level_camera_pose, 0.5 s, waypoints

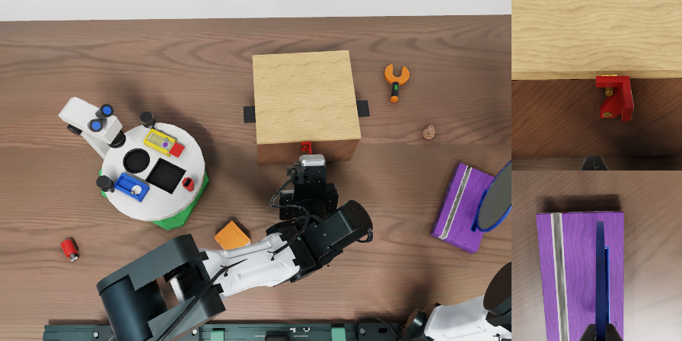R 460 726 276, 8 98 18, 88 1 -47, 4. L 72 786 288, -4 41 91, 100 0 5, 0. Camera 914, -2 94 35, 100 2 0
R615682319508598518588501453004 L518696322496541591600500505000

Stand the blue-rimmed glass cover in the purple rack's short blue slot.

R615682318508598516589500454000
